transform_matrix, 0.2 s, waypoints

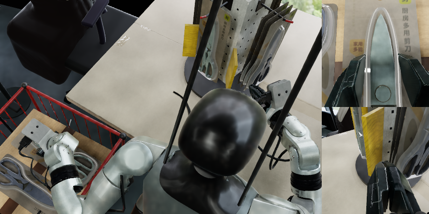R 319 10 170, 55 82 -18, 83 -56 -2, 0. L -47 455 4, 0 66 -75, 100 1 1, 37. Camera -213 -34 870, 44 27 -86, 52 -86 0
right matrix: 0.114 0.830 0.545 0.319 0.138 -0.557 0.819 0.010 0.984 -0.018 -0.178 0.170; gripper: 0.000
left matrix: -0.008 1.000 0.001 -0.047 0.751 0.005 0.660 0.455 0.660 0.006 -0.751 0.004; gripper: 0.037

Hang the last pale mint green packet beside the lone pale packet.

right matrix: 0.114 0.831 0.545 0.319 0.139 -0.557 0.819 0.010 0.984 -0.018 -0.179 0.170
left matrix: 0.036 0.994 0.102 -0.026 0.665 -0.100 0.740 0.465 0.746 0.041 -0.665 0.044; gripper: 0.001
